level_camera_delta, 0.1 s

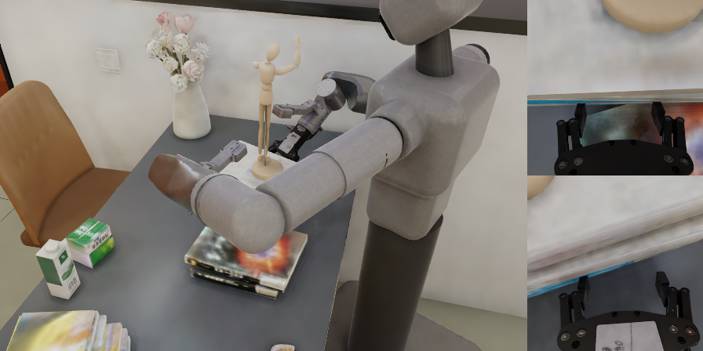R 26 804 1116, -64 60 -48, -60 0 80, 70. L -67 796 935, 40 74 54, 80 0 -60, 70. Camera 892, 0 60 80, 100 0 0

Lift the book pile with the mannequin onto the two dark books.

R492482464496492505500 L516489497505502498500
